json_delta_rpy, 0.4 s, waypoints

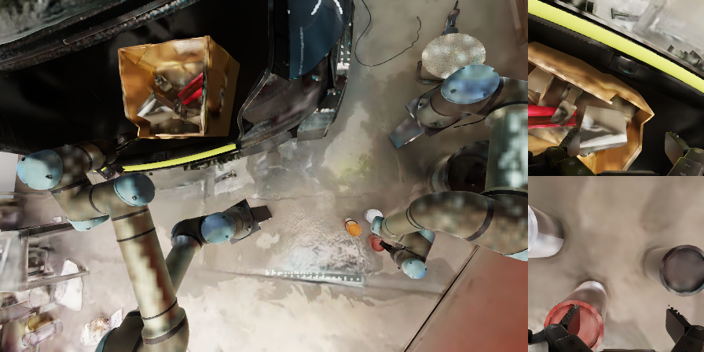R -484 -86 140, 0 0 -100, -90 -44 0, 87. L 379 542 860, 47 2 -88, -2 100 2, 87. Camera -86 63 1444, 21 19 -96, -47 -84 -27

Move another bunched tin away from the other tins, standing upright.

{"right": {"position": {"x": 37.8, "y": 44.9, "z": -0.7}, "rotation": {"roll": -0.4, "pitch": -0.5, "yaw": -6.4}, "grip": 1.00}}
